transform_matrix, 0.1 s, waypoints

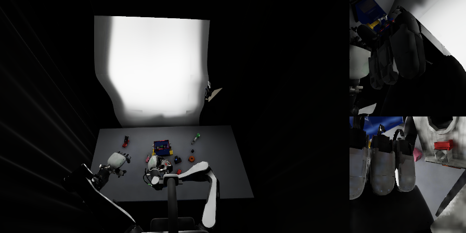R 386 42 57, 15 -30 -94, -88 -48 1, 73, tips 27 125 76, 31 26 84, 25 75 10, 40 75 -2, 55 74 -17. L 356 282 137, -7 -72 -69, 92 -31 23, 46, tips 33 -110 72, 34 -38 74, 16 -73 11, 30 -72 -4, 44 -72 -18. Camera -43 -9 1192, 62 -3 -79, -2 -100 3
right matrix: 0.454 -0.878 0.151 0.386 -0.824 -0.479 -0.302 0.042 0.337 0.012 -0.941 0.057; gripper: 0.073; thumb: 0.027 0.125 0.076; index: 0.031 0.026 0.084; middle: 0.025 0.075 0.010; ring: 0.040 0.075 -0.002; little: 0.055 0.074 -0.017
left matrix: 0.379 0.923 -0.066 0.356 0.620 -0.306 -0.723 0.282 -0.688 0.232 -0.688 0.137; gripper: 0.046; thumb: 0.033 -0.110 0.072; index: 0.034 -0.038 0.074; middle: 0.016 -0.073 0.011; ring: 0.030 -0.072 -0.004; little: 0.044 -0.072 -0.018

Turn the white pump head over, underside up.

right matrix: 0.454 -0.879 0.147 0.386 -0.825 -0.477 -0.302 0.042 0.335 0.016 -0.942 0.057; gripper: 0.029
left matrix: 0.373 0.925 -0.067 0.356 0.618 -0.302 -0.726 0.282 -0.692 0.229 -0.685 0.137; gripper: 0.052; thumb: 0.033 -0.109 0.072
